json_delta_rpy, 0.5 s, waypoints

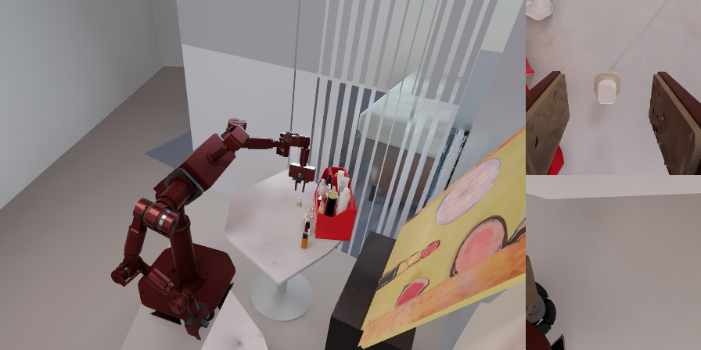R 346 -403 -326, 15 1 -99, 1 -100 -1, 74. L 634 324 140, -1 -26 -97, -100 6 0, 36. Base. Camera 981 -1237 1321, -28 78 -56, 94 34 0

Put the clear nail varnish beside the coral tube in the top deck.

{"right": {"position": {"x": -0.1, "y": 0.1, "z": 0.0}}, "left": {"position": {"x": 6.0, "y": 10.5, "z": -58.6}, "rotation": {"roll": 0.3, "pitch": 0.7, "yaw": -1.9}}}
